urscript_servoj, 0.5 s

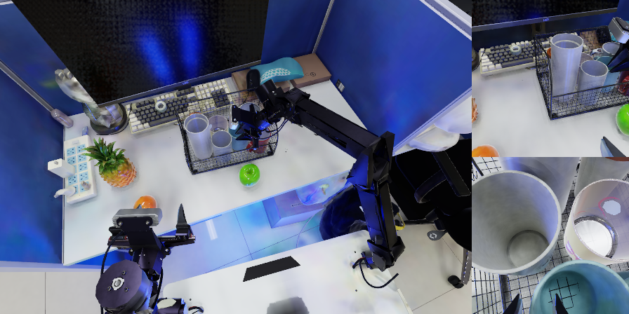R joints 24 132 120 -49 -32 -47, 472 8 116, 14 65 -75, 98 -20 1, 19. L joints -17 24 41 -34 -4 -1, 227 252 278, 93 -21 -31, -21 -98 1, 87. Camera 67 120 773, 44 -11 -89, -24 -97 0
servoj([0.4180, 2.2989, 2.0884, -0.8469, -0.5653, -0.8215]) # right
rq_move(200) # right
servoj([-0.2936, 0.4121, 0.7182, -0.5913, -0.0662, -0.0101]) # left
rq_move(2) # left

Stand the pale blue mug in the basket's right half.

servoj([0.4042, 2.2760, 2.1622, -0.9583, -0.5689, -0.8350]) # right
rq_move(201) # right
rq_move(0) # left
